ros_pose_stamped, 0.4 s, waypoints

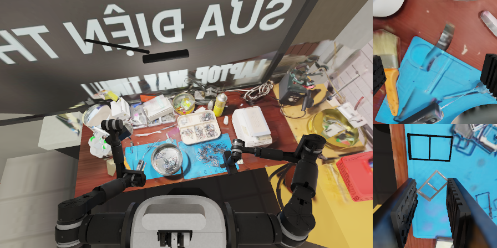R 318 -293 41, 0 0 -100, 98 22 0, 24. L 484 415 113, 2 -4 -100, 64 -76 4, 80. Camera 72 -38 1249, 43 2 -90, 0 -100 -2
right_pose: {position: {x: 0.3185, y: -0.2932, z: 0.0409}, orientation: {x: -0.624, y: -0.781, z: 0.001, w: 0.000}}
right_gripper: {position: 0.0243}
left_pose: {position: {x: 0.4845, y: 0.4150, z: 0.1133}, orientation: {x: 0.939, y: 0.343, z: 0.002, w: 0.020}}
left_gripper: {position: 0.0800}

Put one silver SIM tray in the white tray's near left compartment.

right_pose: {position: {x: 0.4442, y: -0.2114, z: 0.0710}, orientation: {x: -0.776, y: -0.628, z: -0.045, w: -0.045}}
right_gripper: {position: 0.0206}
left_pose: {position: {x: 0.4853, y: 0.4170, z: 0.1141}, orientation: {x: 0.939, y: 0.344, z: 0.002, w: 0.020}}
